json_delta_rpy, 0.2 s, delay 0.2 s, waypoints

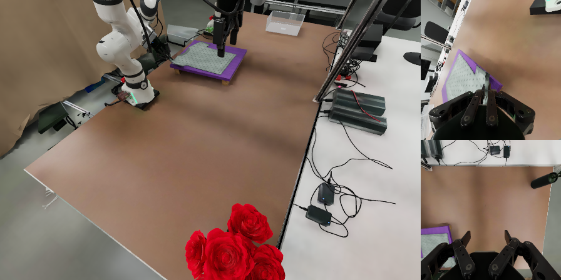R 582 -573 489, -1 -2 -100, 0 -100 2, 90. L -28 -190 113, 70 8 -71, -57 -53 -62, 12. Camera 816 -1091 779, -30 50 -81, 87 49 -2

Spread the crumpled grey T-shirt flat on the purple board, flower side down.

{"left": {"position": {"x": 0.1, "y": -1.1, "z": -4.4}, "rotation": {"roll": -0.1, "pitch": 0.2, "yaw": 0.1}, "grip": 0.00}}
